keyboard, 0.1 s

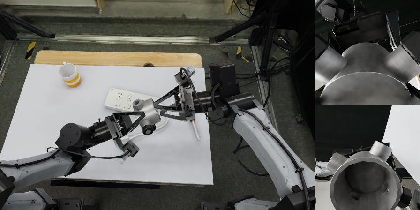R 19 555 253, -98 20 -8, 19 97 18, 98. L -38 570 239, 92 -23 32, 8 90 43, 72. Camera 832, 1 90 43, 100 -1 0

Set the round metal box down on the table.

R> a3 f1 s1 L> x17
